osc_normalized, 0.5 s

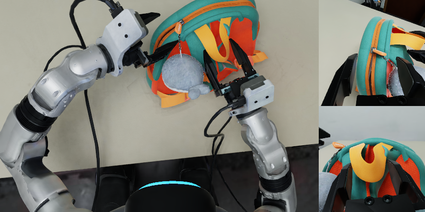R 338 -99 225, 89 43 14, 43 -90 -1, 48. L 364 5 256, 53 -79 -31, -83 -55 0, 55. Camera 115 10 914, 17 0 -99, 1 -100 0

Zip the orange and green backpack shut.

[0.000, 0.000, 0.000, 0.000, 0.000, 0.000, 0.85, 0.050, -0.064, -0.024, 0.032, 0.025, -0.023, -0.35]
